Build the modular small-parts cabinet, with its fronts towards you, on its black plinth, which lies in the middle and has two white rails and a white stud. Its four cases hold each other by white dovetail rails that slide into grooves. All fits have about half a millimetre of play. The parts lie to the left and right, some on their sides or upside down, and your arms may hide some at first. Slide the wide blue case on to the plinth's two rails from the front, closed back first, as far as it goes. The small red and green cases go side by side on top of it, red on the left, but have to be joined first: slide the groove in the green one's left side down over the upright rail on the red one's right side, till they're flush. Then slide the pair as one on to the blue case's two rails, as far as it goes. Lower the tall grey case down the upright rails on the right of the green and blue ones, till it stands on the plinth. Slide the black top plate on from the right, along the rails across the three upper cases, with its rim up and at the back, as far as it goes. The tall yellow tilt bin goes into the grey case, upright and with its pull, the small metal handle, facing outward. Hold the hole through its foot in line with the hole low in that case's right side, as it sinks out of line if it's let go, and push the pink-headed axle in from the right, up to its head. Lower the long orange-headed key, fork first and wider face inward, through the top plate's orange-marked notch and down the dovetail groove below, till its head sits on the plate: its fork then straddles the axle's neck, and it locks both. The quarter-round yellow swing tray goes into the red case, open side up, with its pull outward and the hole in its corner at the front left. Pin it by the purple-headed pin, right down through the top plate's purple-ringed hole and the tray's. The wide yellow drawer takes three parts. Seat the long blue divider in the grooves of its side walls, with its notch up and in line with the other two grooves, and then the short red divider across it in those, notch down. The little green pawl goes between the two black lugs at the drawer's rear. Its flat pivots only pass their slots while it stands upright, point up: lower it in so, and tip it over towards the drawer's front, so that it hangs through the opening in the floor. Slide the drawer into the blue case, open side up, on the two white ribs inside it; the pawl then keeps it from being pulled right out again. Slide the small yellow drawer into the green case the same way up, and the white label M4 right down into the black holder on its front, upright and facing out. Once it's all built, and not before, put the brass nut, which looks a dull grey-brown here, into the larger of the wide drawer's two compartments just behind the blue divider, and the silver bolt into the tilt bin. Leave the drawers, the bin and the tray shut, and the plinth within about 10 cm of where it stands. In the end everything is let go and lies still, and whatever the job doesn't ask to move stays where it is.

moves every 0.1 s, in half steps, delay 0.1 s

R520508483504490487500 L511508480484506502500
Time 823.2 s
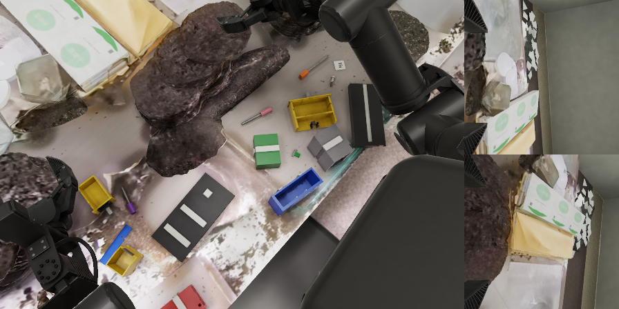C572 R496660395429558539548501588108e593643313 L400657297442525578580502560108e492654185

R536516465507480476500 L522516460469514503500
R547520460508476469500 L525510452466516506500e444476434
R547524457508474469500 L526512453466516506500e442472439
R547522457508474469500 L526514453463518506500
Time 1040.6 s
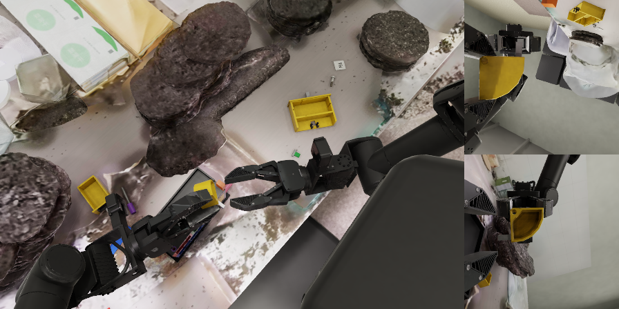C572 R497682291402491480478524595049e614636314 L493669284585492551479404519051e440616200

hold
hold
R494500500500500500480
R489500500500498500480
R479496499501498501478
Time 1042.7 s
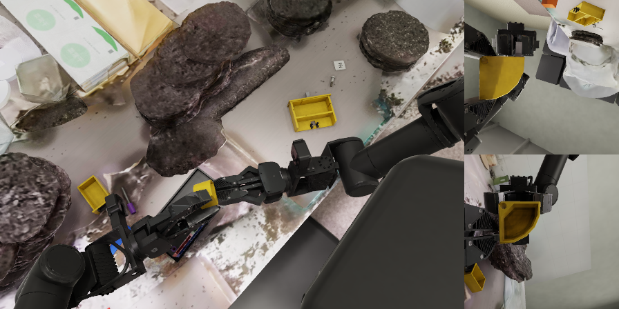C572 R487681290403490479477524595008e608638313 L493668284585492551479404519051e440616200

R500500500500500500493
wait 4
L500500500499502499515
L500500500499502499515
L501500501500500500513
L500498500500500500506
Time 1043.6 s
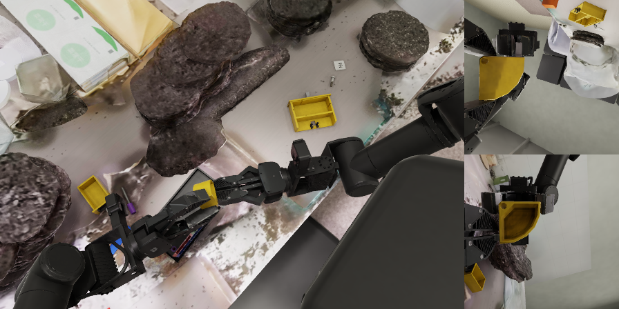C572 R487681290403490479477524595008e608638313 L493669284586492551479404520064e440616201

L501498499
hold
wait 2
L493500496
L484502490
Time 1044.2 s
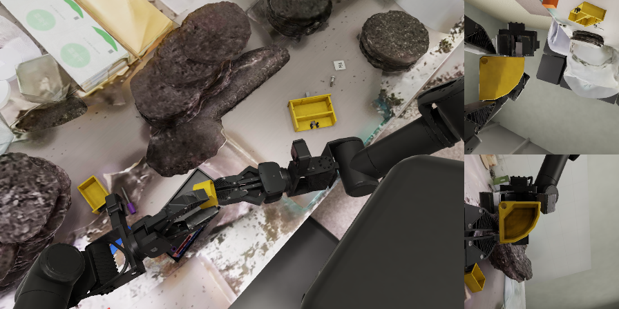C572 R487681290403490479477524595008e608638313 L493668283586491551478404520065e440616201

L476504488
L474504486
L477502489
L481502490
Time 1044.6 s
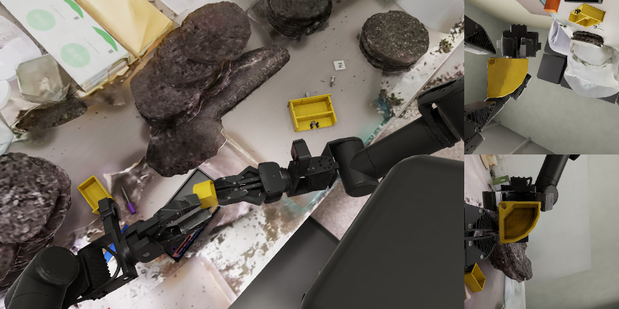C572 R487681290403490479477524595008e608638313 L488669281586491551478404520065e440616200

L484502493
L486504492
L486502492
L486502492
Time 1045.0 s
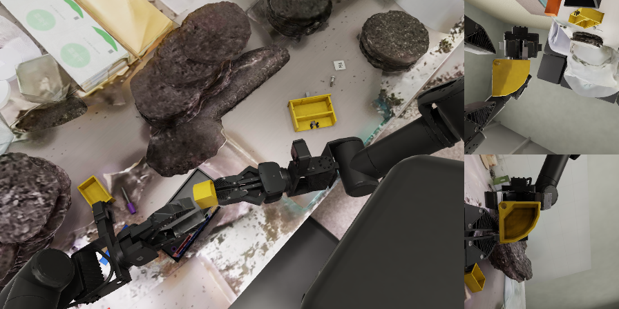C572 R487681290403490479477524595008e608638313 L486669279586491551478404520065e439615200

L489502495
L493502499
hold
hold
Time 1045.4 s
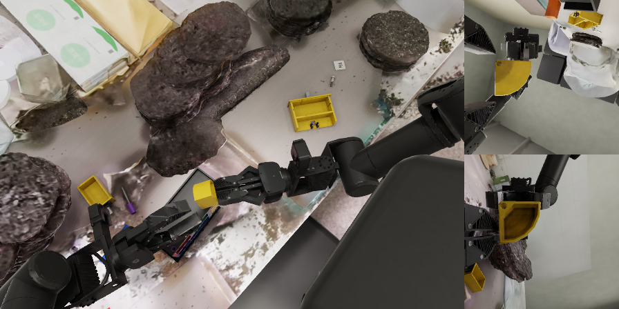C572 R487681290403490479477524595008e609638314 L484669278586491551478404520065e439615200

hold
hold
R501496487500504486493 L501504493503496506525
R504494473498510470493 L501510487504494513525
R506484462497510469493 L500510480507492515536
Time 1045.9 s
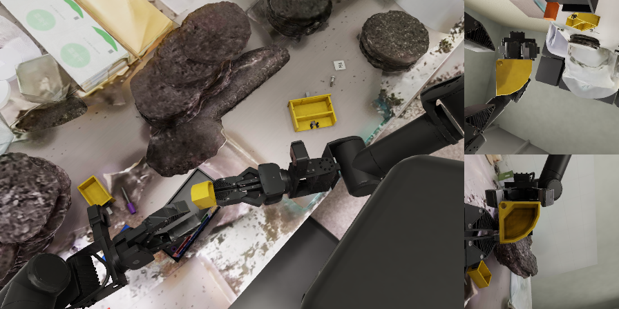C572 R487682288401502484485526595008e611635316 L484671277585495553483403519084e439614195

R506482459497510469493 L500510480509490517524
R505486460498510467493 L501516473509486522515
R505484460497510469493 L502518466510484527506
R505486460497512469493 L502518463510484530500
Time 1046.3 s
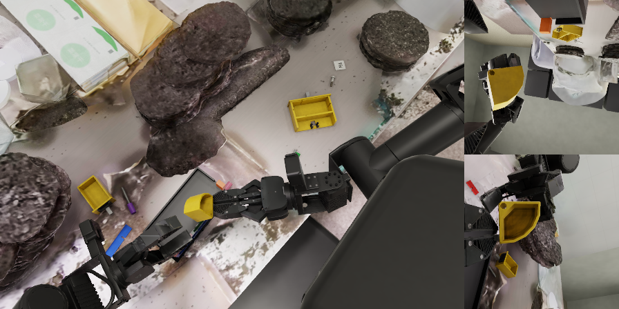C572 R488681281404526493501529596008e616628321 L483675272579506561499401511108e438611181

R505490460497512469493 L504520462512486531500
R504490459497512469493 L505518463512486531500
R501488459497514472493 L505518463510486530500
R498486459497514472493 L505518463509486531500
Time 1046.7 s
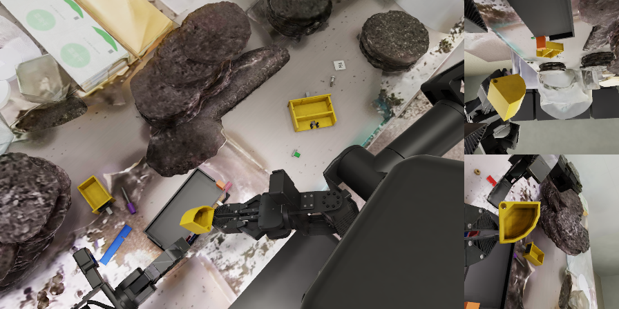C572 R490682275413549503519528594008e612630321 L483680265569519570522403504108e441606164

R498488459498514470493 L504522462509486531500
R495486462498514473493 L506522462508488530500
R495488462498514473493e425548472 L508524460506488531500
R497500463500516472493e422548460 L506520462505490532500
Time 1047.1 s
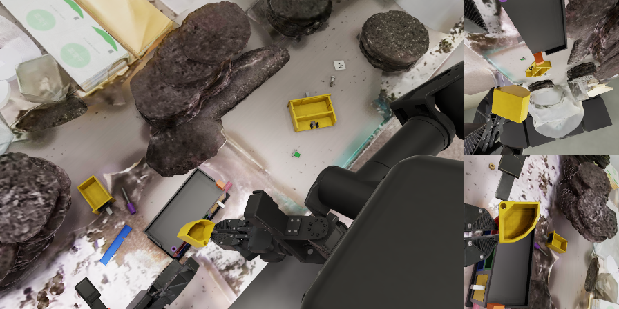C572 R492682268429569512537521591008e601639315 L483685258556530577546411501108e445601152

R494510460500516472493 L506522459505490532500
R497538463498514473493 L505520463503490531500
R497556466498514476493 L508522463500492528500
R502550477500512480493 L507512476500496520500
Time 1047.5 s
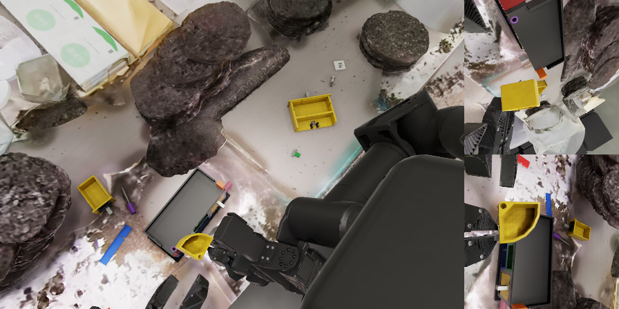C572 R492689262446582520550512586008e588647306 L483690251542540581566425502108e449597146

R502552477500508486493 L504512479499496516500
R504564482500508486493 L501514479499496521500
R507574482500510483493 L504516473500496523500
R505572480500510483493 L504514473499496521500
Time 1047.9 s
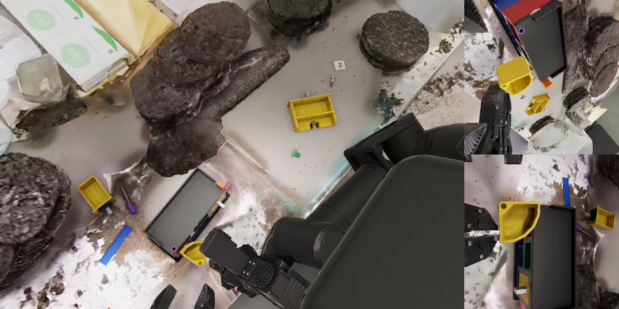C572 R492701258456587523556506582008e584651297 L482693246534546582577436504108e451596143

R505574480501508484493 L504516473498496523500
R504572482500508486493 L502514475498496523500
R489560497500506489493e485508466 L504518467496496527500
R473548513500504494493e478504479 L502522463496494533500
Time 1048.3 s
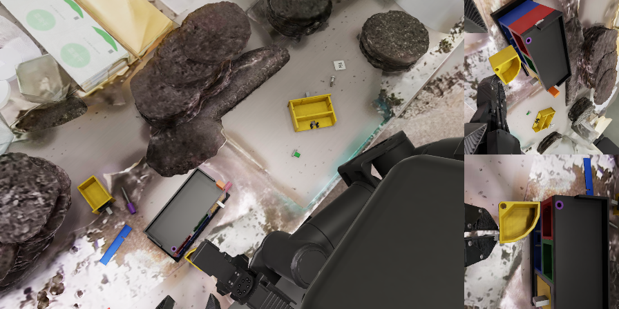C572 R492715256466590526561500580008e581653291 L482696241522553582588453507108e452595141

R479526516 L506524462495494534500
R493508507 L506526462493496533500
L505514477497498517500
L504512479497498514500
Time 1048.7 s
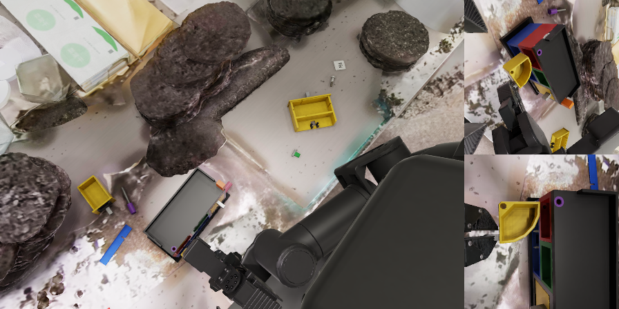C572 R490718258467591526562499579008e579653289 L483701234507558581596473511108e453596140

L500514477495498523500
L504516476495498520500
L504508487499500510500
L504508490497500509500
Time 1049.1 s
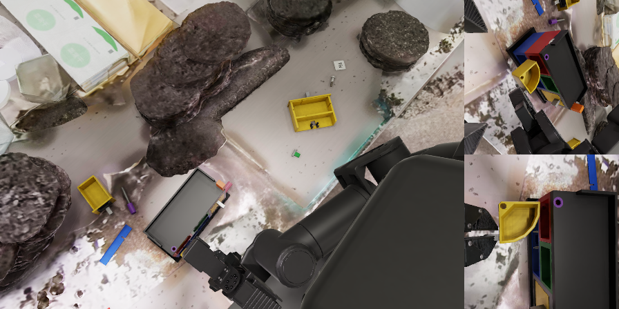C572 R489718258467591526562499579008e579653289 L482703231499561580598486512108e453598140

L498508487497498511500
L504508487497498511500
L503508486497498511500
L503510486497500511500
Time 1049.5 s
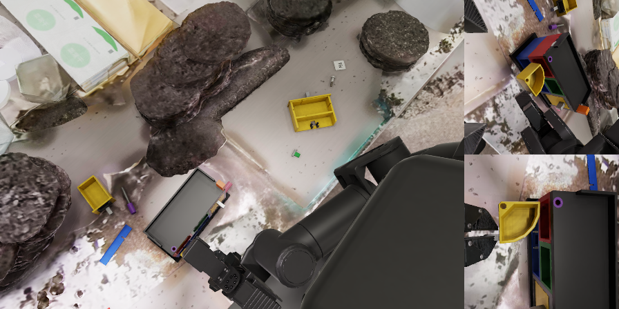C572 R489718258467591526562499579008e579653289 L482704228492562578599496514108e454599141

L501510487499500510500
L501506493
Re506502491 L503502497
Re506502491
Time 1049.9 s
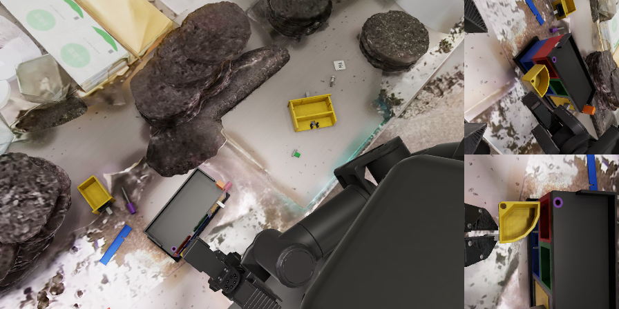C572 R489718258467590527562500579008e579654288 L482706227489562578599500513108e454600141

R504502496
R504502496
R503502497
hold
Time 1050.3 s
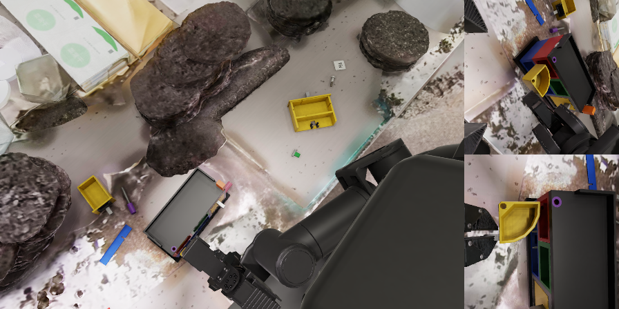C572 R489718258467591526562500579008e579654288 L482706227489562578599500513108e454600141

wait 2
R500498500497498500506
R499496499
R494496506
R490496507
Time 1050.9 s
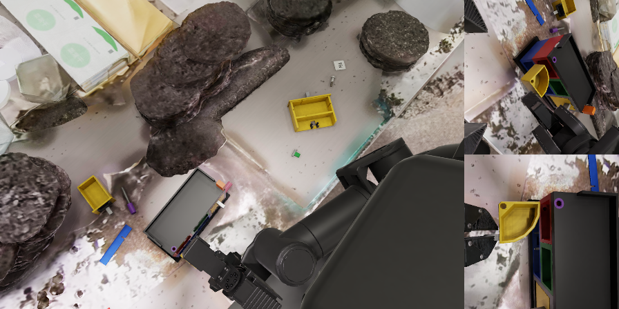C572 R489718257467591525561501579008e579654288 L482706227489562578599500514108e454600141

R487498510
R489498509
R493498507
R496498504
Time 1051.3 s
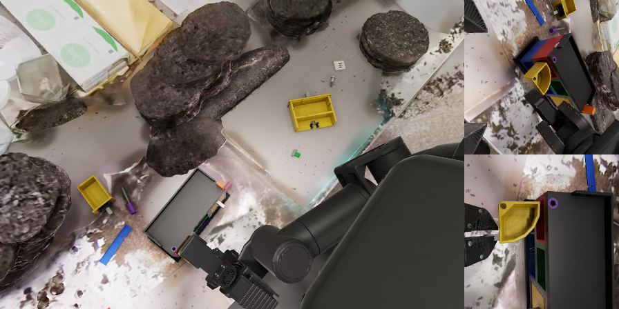C572 R488718259467591525561501579008e579654288 L482706227489562578599500514108e454600141

R497502503
R497506503
R499502501497500497500
R499498501494500494500
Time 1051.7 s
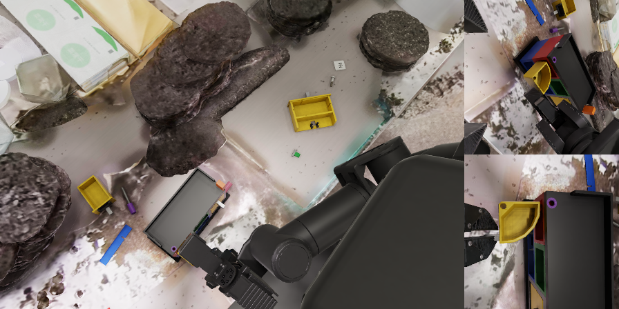C572 R487718258467591524561501579008e578653289 L482706227489562578599500514108e454600141

R499496504496500493500
R499496504496500493500
R499496504496502493500
R499494504496502493500
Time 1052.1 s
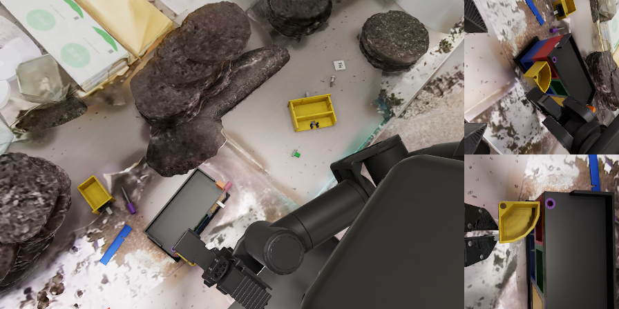C572 R487717258472594520561502579008e576653289 L482706227489562578599500514108e454600141

R499494504496500493500
R497494506496500493500
R493494507497500494500e475490520
R489494509497500494500e471488527
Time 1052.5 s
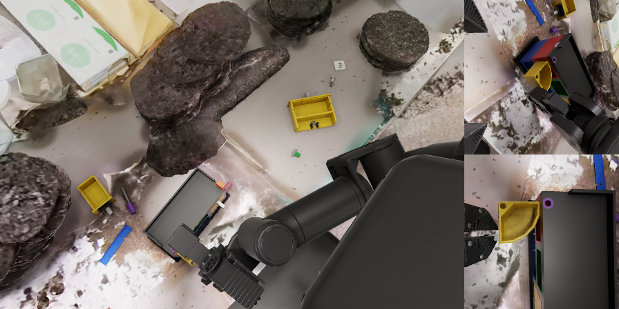C572 R487716258477596516561502579008e573652290 L482706227489562578599500514108e454600141

R492496511
R496498507
R500500503
hold
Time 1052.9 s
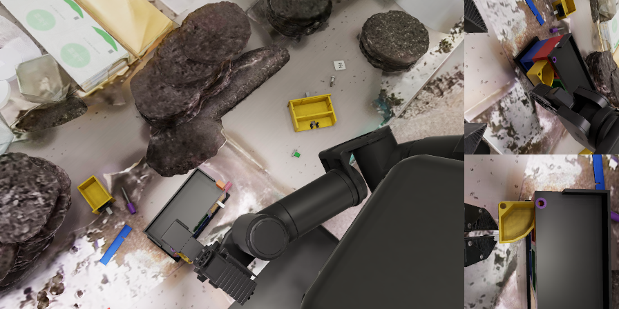C572 R486716260478596515561501579008e571651293 L482706227489562578599500514108e454600141

R497500503500500500509
R494498506499500499500
R492498506
R489498509500502497500e478488520
R485500510e472484526
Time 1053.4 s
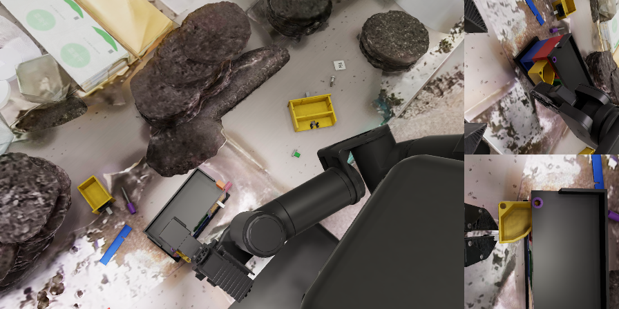C572 R485716260480597514562502579008e569650294 L482706227489562578599500514108e454600141

R479500519
R479500519
R480498514
R486498512e479484524
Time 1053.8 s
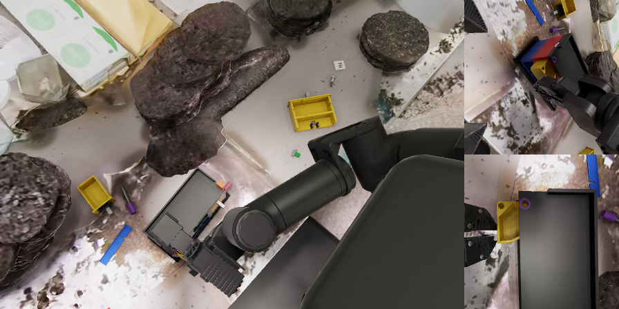C572 R481716263480597515562501579008e564648298 L482706227489562578599500514108e454600141

R487498510e478482529
R486500514
R489500511
R490500507
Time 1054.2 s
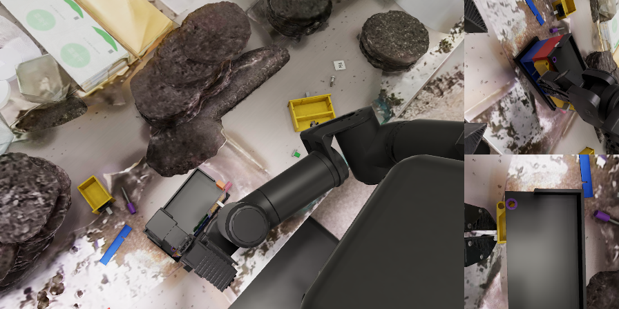C572 R479716265480597515562501579008e561646301 L482706227489562578599500514108e454600141

R489500509e482484522
R489500509e478480526
R493500510
R499500504
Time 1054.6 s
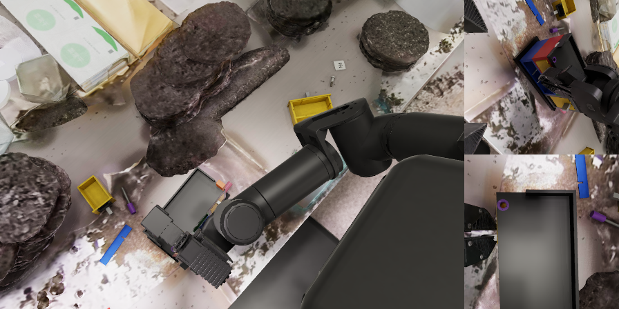C572 R477716266480597515562501579008e558644303 L482706227489562578599500514108e454600141

hold
hold
hold
R501500501500500500514
R501500501500500500514
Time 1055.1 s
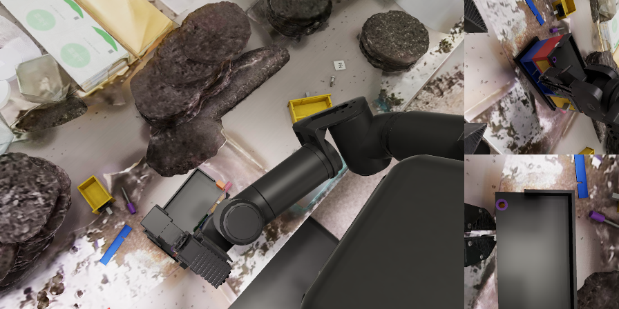C572 R477716266480597515562501579011e558643304 L482706227489562578599500514108e454600141

R500500500500500500510
hold
hold
hold
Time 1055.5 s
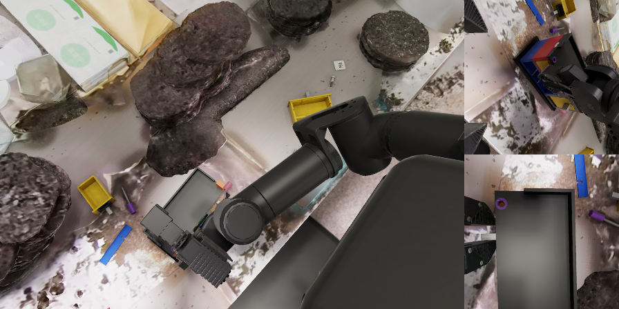C572 R477716266480597515562501579020e558643304 L482706227489562578599500514108e454600141

hold
R501492499
R503484497
R507462496
R510446496e491480530
R503462497e488480527
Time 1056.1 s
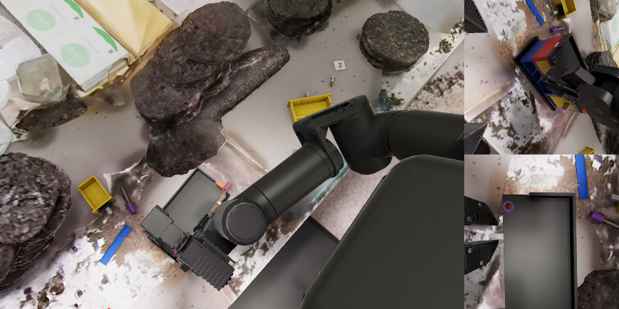C572 R479709264481597514562501578020e558643305 L482706227489562578599500514108e454600141

R499486507
R504500504
hold
hold
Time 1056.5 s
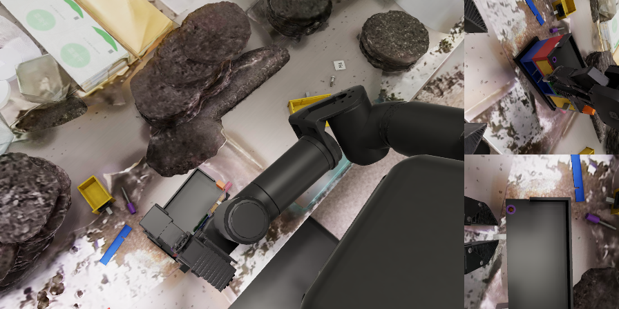C572 R479707265480597515562501579020e557641308 L482706227489562578599500514108e454600141

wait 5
R500500500499498501526 L497498503497502503475
R503498500497498503526 L496496504496504504475
R503498500497498503540 L490492507497506506460
R503498500497498503533e493482524 L489492509497506509468
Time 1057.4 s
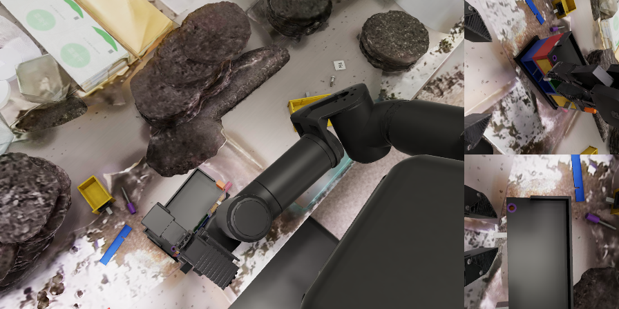C572 R479707265479597513561503579049e558640310 L482705227490563577599502511080e454598140

R503498500499498504540e491478527 L482486519492514517480
R500496506501498504535 L475478529489522523492
R509492503495496511534 L469472537491524527500
R517488503489494517522 L468474536491524527500
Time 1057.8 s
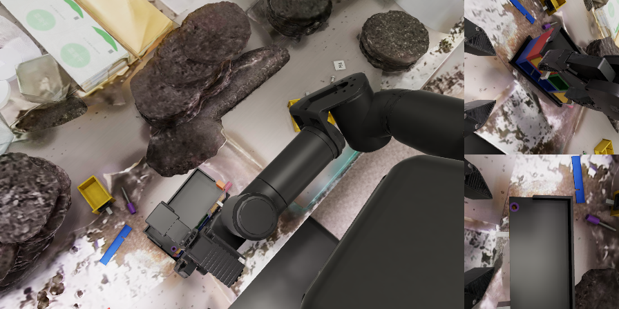C572 R480706265473596510559508580096e561637315 L479703231491568573598517496061e453594140

R531486505486492523511e569480555 L471476536489524526500
R535482504483488529500e584474559 L469478534488524527500
R540482508482486530500 L472478537489526526500
R541482506481488529500 L471480536490526524500
